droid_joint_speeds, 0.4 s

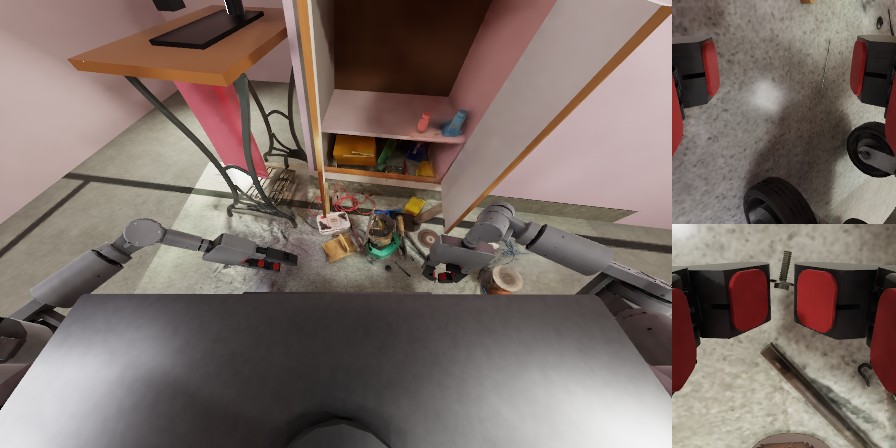R joints 136 -51 20 89 62 -85 62, 396 -452 65, -11 -1 -99, 28 96 -4, 3. L joints -89 -49 115 -109 -73 65 -23, 426 224 158, 6 -69 -73, -6 -73 68, 106. Torso joints 10. Base. Camera 139 1 931, 54 0 -84, 0 -100 0

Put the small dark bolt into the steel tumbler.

[0.08, 0.39, 0.01, -0.31, 0.23, 0.33, -0.96, 1.00, 0.00, 0.00, 0.00, 0.00, 0.00, 0.00, 0.00, 0.00, 0.000, 0.000, 0.000, 0.000]
